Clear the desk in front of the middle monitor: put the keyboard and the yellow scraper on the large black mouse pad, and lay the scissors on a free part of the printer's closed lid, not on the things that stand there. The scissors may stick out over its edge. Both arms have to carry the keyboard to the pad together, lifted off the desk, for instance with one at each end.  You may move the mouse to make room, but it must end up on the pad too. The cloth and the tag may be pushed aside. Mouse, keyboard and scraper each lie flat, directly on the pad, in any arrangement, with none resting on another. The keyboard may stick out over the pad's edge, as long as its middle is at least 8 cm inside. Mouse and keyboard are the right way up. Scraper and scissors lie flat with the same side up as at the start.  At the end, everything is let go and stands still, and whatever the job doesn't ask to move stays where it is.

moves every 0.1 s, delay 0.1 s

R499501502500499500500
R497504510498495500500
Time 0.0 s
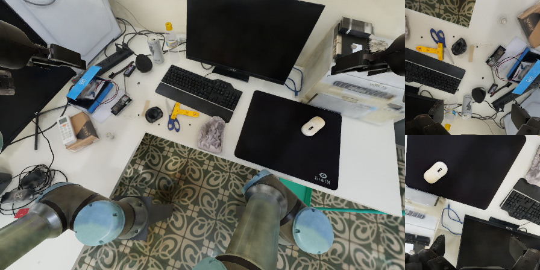C567 R590582328500587550400500501087 L412581333505586550400502506088

R492510521496490499500
R485517533494485499500
R476525543493481498500
R465533552491477498500
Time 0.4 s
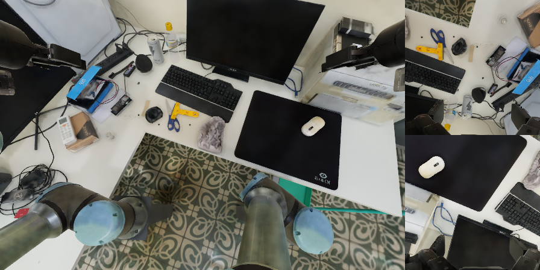C567 R586586337495589545401500487087 L412581333505586550400502506088

R452543559490473496500
R436553561489470495500
R419564560489468494500
R403574553489467493500
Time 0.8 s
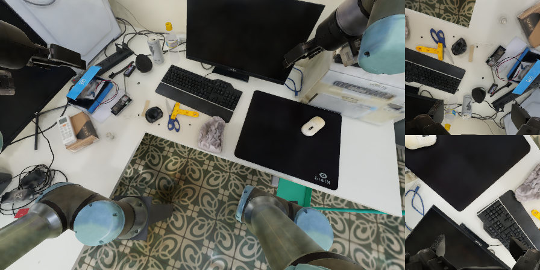C567 R567603358486594530411501454087 L412581333505586550400502506088

R390583543490467492500
R381589529491467491500
R378591513492468491500
R380592497493469491500
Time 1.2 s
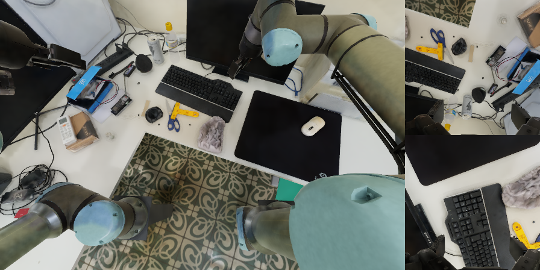C567 R527633373487599511438501422087 L412581333505586550400502506088

R389588484495472491500
R403580475496475492500
R420568472497480493500
R441552475497485495500
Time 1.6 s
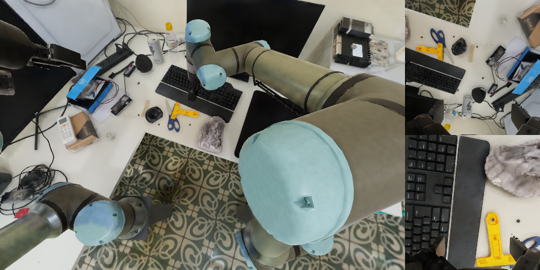C567 R488664367496600502468500405087 L412581333505586550400502506088

R464532483499491496500
R485514493500496498500
R496504498
hold
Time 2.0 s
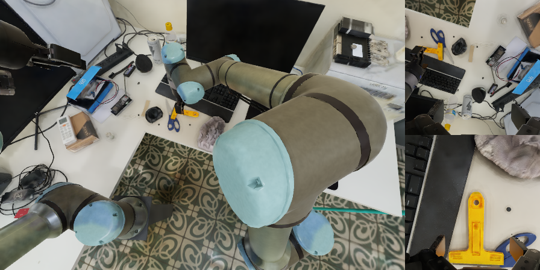C567 R475675362500600500479500402087 L412581333505586550400502506088

hold
hold
R500507500500500500460
R500513500500500500460
R500517499500500500460
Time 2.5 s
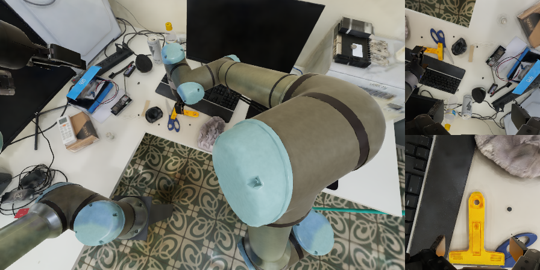C567 R475676362500600500479500402079 L412581333505586550400502506088

R499516499499500500474
R499516499499500500489
R499511499
R499511500
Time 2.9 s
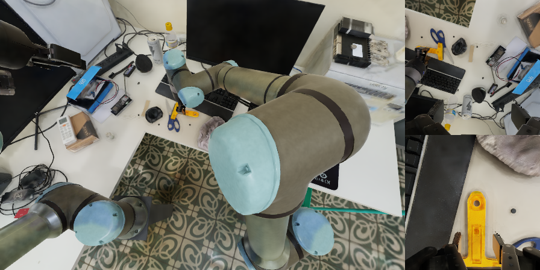C567 R475682362500600499479499402046 L412581333505586550400502506088

R499513499
R499515499
R500512499
R500509500
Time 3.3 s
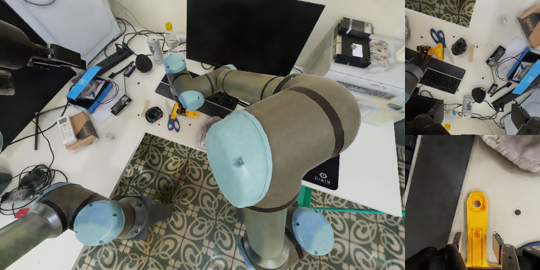C567 R475687361500600499479499402046 L412581333505586550400502506088

R500507500
R500505500
R500502499500499500460
R500501499500499500460
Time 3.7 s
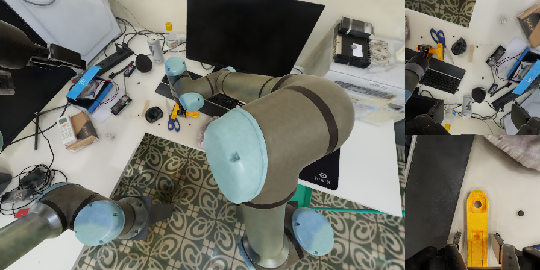C567 R475689361500600499479499402045 L412581333505586550400502506088

R500500500500500500460
R499500500500500500470
R499500500500500500472
R500500500500500500472
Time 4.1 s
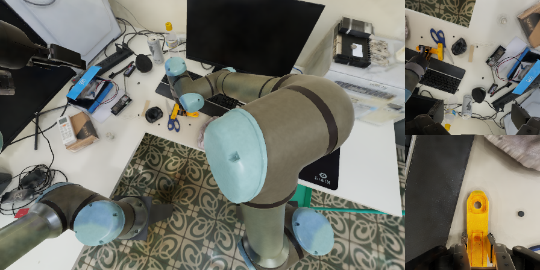C567 R475689361500600499479499402027 L412581333505586550400502506088

R500500500500500500472
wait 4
R500494500
R500488500
R504478498501505500490
R508472496501511501490
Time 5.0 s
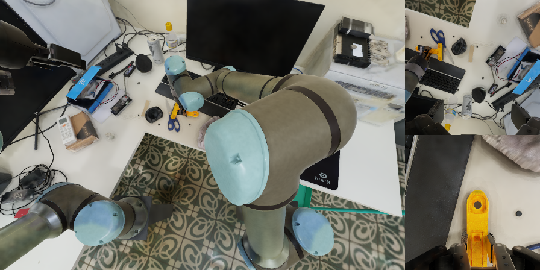C567 R475687361500600499479499402027 L412581333505586550400502506088

R515470492501509500490
R519471491500504500490
R513482494
R506492498
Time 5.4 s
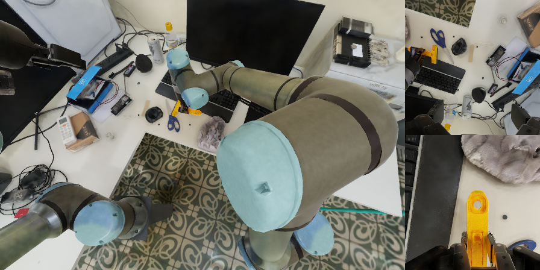C567 R480677358500600500471500404027 L412581333505586550400502506088

hold
hold
R508499500
R530497499
R561494496
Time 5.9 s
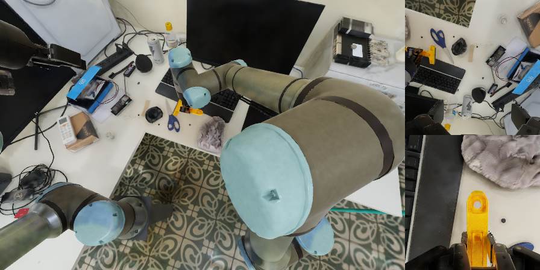C567 R482676358500600499471499404027 L412581333505586550400502506088

R588492489
R605493478
R612497464
R610502450
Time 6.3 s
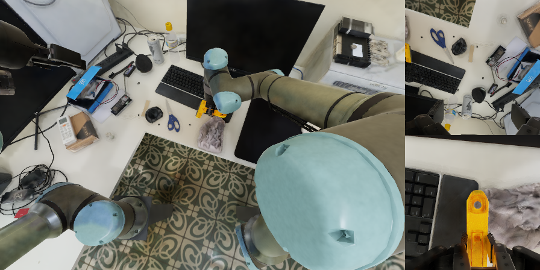C567 R514674352500600499471499404027 L412581333505586550400502506088

R601507438
R586511432
R568515432
R550517439
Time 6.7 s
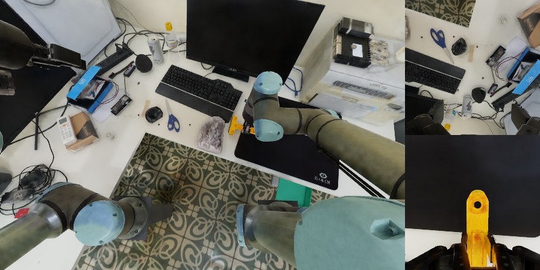C567 R550678329500600499471499404027 L412581333505586550400502506088

R533515451
R518510469
R507504487
R502501498
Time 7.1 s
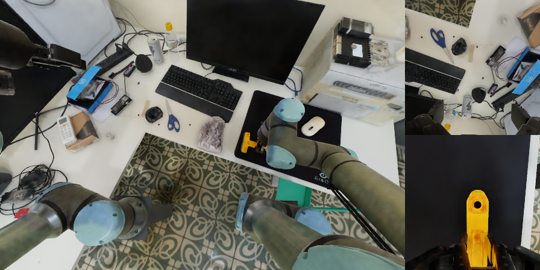C567 R561683313500600499471500404027 L412581333505586550400502506088

hold
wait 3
R500503500
R500506500
R500508500
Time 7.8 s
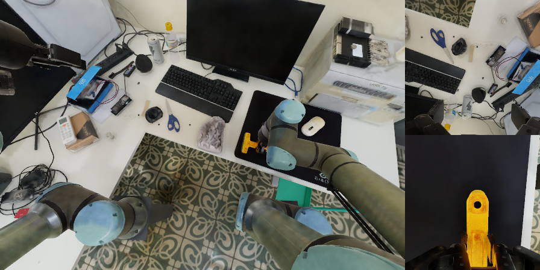C567 R561683313500600500471500404027 L412581333505586550400502506088

R500508500
R500508499
R500508499
R500506500
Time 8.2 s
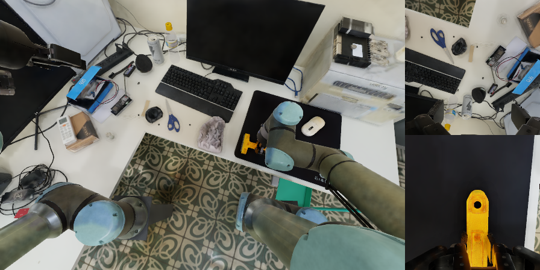C567 R561686313500600500471500404027 L412581333505586550400502506088

R500505500
R500502500500500500518
R500501499500500500518
R500500500500500500518
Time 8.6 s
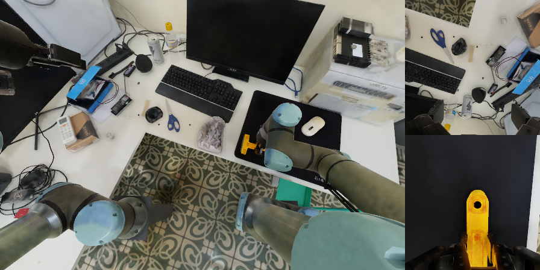C567 R561688313500600500471500404030 L412581333505586550400502506088

R500500500500500500514
hold
hold
hold
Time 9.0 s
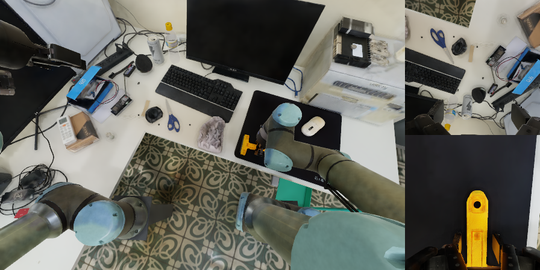C567 R561688313500600500471500404046 L412581333505586550400502506088

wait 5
R500494500
R500488500
R494480502500509500540
R488477504500517500540
R478475507500523500540
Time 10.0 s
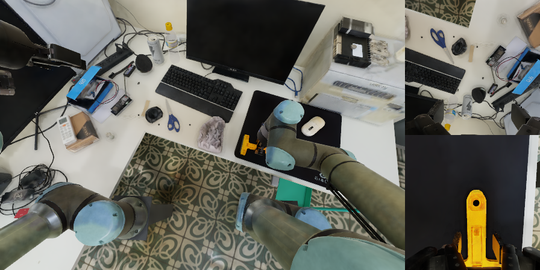C567 R560683313500600500465500406052 L412581333505586550400502506088

R473475508500523500529
R481485505500514500516
R492494502500506500500
hold
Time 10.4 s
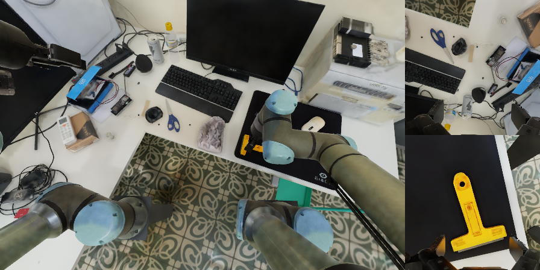C567 R553675315500600500444500417087 L412581333505586550400502506088

hold
hold
R499499501
R496498506500501500500
R490496512500503500500
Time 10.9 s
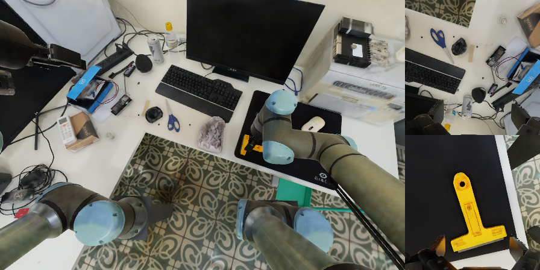C567 R552675316500600500444500417087 L412581333505586550400502506088

R483494518500506500500
R477493523500508500500
R470492528500510500500
R463493532499511500500
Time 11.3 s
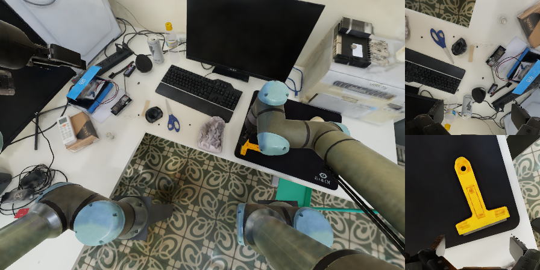C567 R546673323499600500437500422087 L412581333505586550400502506088

R455494533499512500500
R449496533499512500500
R442497532500513500500
R435499530500514500500
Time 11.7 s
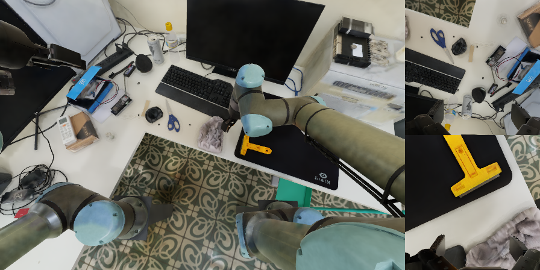C567 R529671335499600500426499432087 L412581333505586550400502506088

R430502526500514500500
R426505521500514500500
R425508515499513499500
R424509510499513499500
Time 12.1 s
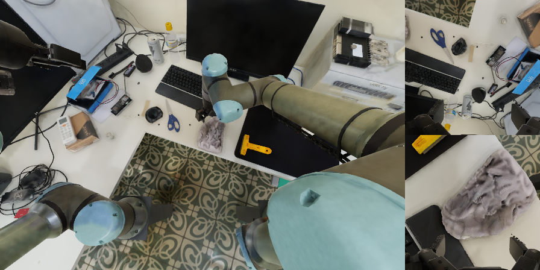C567 R503671345499600500415499447087 L412581333505586550400502506088

R426511505500512499500
R430512500500512500500
R437512496500511500500
R445511494500509500500
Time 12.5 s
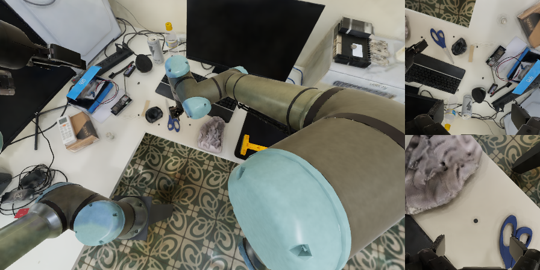C567 R477675347500600500408500461087 L412581333505586550400502506088

R455510492500507500500
R466508493500505500500
R479505495499503500500
R491503497
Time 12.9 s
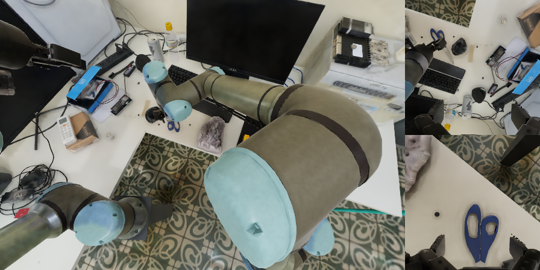C567 R461678345499600500405499469087 L412581333505586550400502506088

R498502499
hold
hold
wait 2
R500506499500501500489
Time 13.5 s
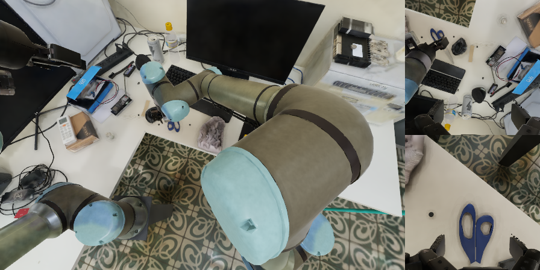C567 R460679345499600500405499469087 L412581333505586550400502506088

R500512499500501500489
R500517498500501500490
R500517498
R500513498500501500500
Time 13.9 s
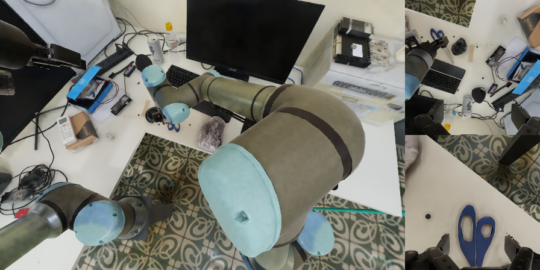C567 R460683345499600500405499470076 L412581333505586550400502506088

R500511499
R500511499
R500511499
R500510499
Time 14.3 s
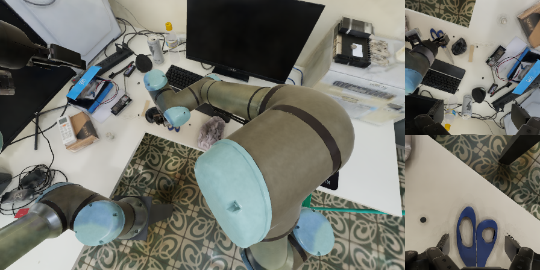C567 R460687344499600500404499471077 L412581333505586550400502506088

R500508499
R500507499
R500505499
R500503500500500500460
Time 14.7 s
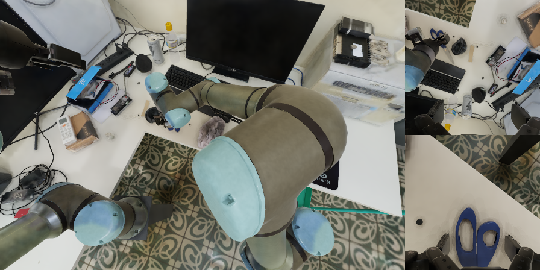C567 R460690344499600500404499471077 L412581333505586550400502506088

R500501499500500500460
R500500499500500500460
R500500499500500499460
R500500499500500499460
